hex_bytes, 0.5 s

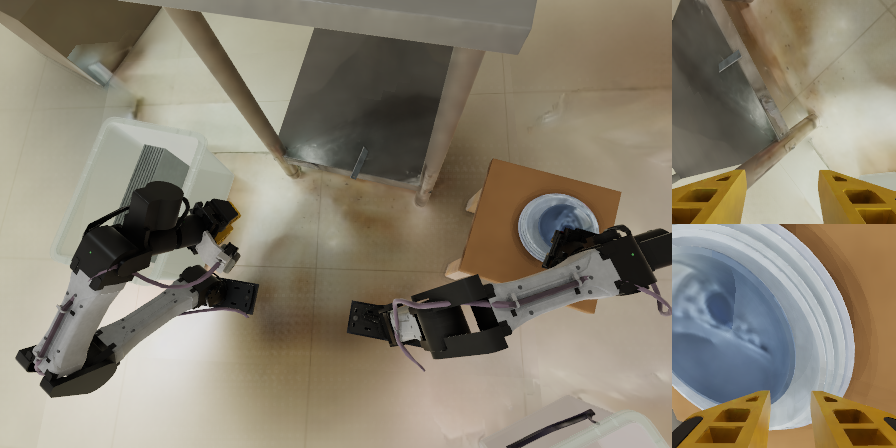R 342 770 120, 7 94 32, -32 33 -89, 19. L -315 691 180, 45 82 36, -62 58 -53, 36. Camera 1126, -13 96 23, 99 14 0

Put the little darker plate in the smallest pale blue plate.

7E37BD50B7FB8057FC8458008008008008008009E0
